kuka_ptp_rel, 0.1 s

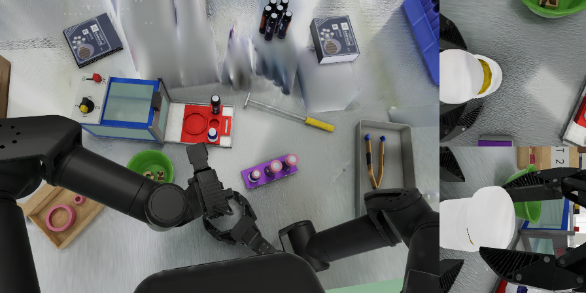R joints -42 -41 128 -106 -31 -29 -56, 224 14 27, 66 67 -33, 71 -70 -1, 99. L joints 96 154 63 -138 161 -40 72, 220 17 88, -1 0 -100, 26 -97 0, 73. Camera 176 -2 830, 27 -1 -96, -5 -100 0

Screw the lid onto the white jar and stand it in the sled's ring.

R: PTP_REL {A1 -0.04, A2 0.23, A3 -0.15, A4 0.13, A5 -0.21, A6 0.08, A7 0.06}
R: GRIP(99.7)
L: PTP_REL {A1 0.05, A2 0.00, A3 0.00, A4 0.00, A5 -0.04, A6 0.00, A7 0.00}
L: GRIP(32.0)
